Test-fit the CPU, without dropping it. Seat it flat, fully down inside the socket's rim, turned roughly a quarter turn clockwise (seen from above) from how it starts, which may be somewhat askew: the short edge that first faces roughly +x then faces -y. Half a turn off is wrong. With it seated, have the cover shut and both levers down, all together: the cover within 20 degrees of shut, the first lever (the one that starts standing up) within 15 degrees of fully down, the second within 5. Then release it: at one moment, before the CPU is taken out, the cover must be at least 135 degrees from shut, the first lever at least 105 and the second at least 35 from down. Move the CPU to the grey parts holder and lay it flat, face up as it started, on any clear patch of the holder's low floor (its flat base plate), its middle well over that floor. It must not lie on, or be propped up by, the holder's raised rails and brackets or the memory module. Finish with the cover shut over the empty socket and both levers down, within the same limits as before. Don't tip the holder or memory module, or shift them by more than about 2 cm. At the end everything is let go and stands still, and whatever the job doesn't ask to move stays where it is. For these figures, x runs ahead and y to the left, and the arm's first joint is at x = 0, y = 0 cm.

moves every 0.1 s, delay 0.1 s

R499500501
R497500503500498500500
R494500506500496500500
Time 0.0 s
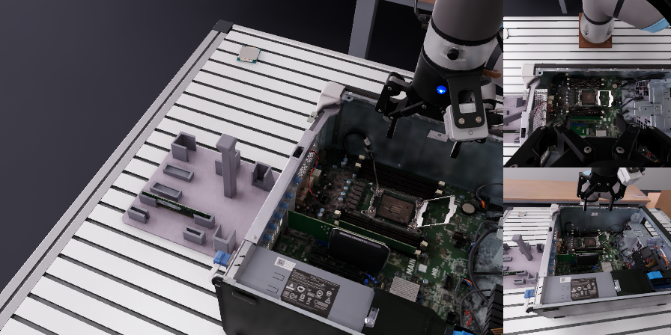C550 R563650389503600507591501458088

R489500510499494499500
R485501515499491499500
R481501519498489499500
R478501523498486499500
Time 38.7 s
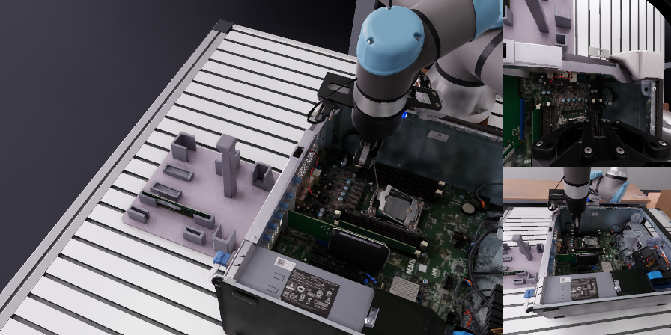C550 R552680411511597524541474587012

hold
R500500500500500500488
R500500499500500500488
R500500499500500500488
hold
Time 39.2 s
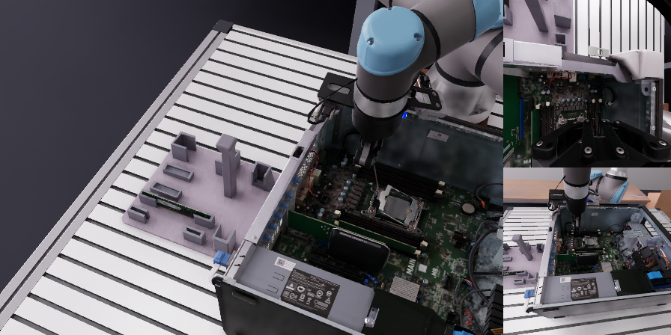C550 R552680411511597524541474587009

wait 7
R505498497
R510496495
R515495493
R519494491
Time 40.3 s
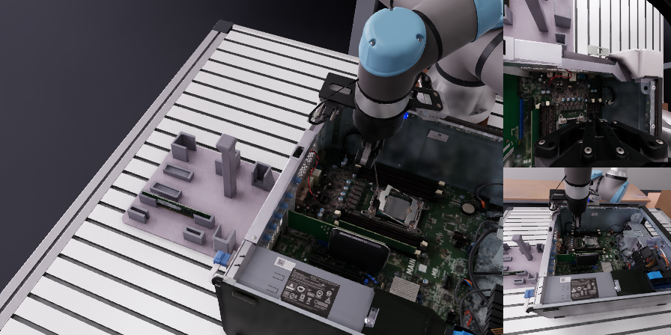C550 R553680410510596524541474587005

R521496490
R522497490
R522499489
R523501489
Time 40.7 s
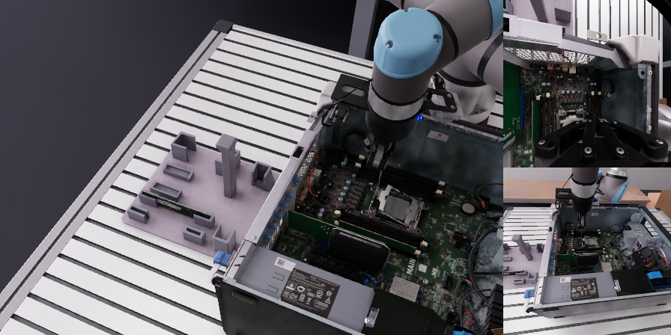C550 R557679408511596524541474587005

R523504490
R522505490
R522508490
R521509490
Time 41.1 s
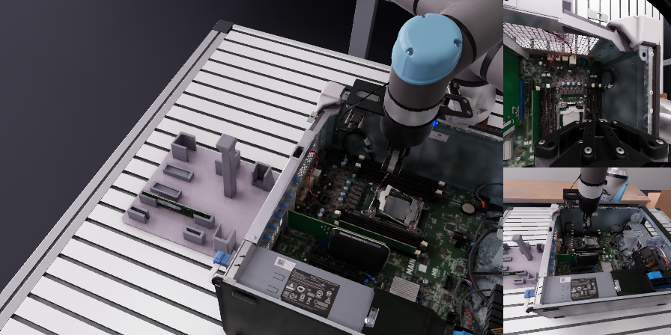C550 R562679406511596524541474587005

R520511491
R519513491
R515511493
R513511494
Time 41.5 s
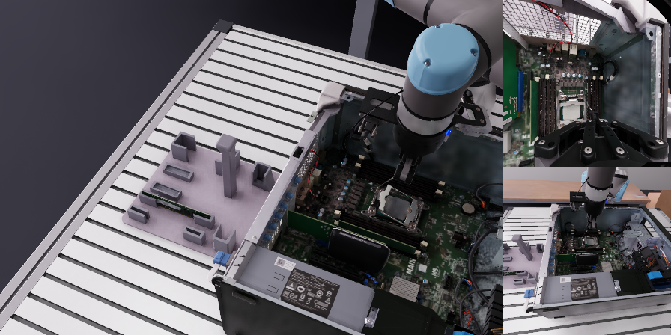C550 R567682404511596524541474587005

R511512495
R510511496
R509512496
R508511497
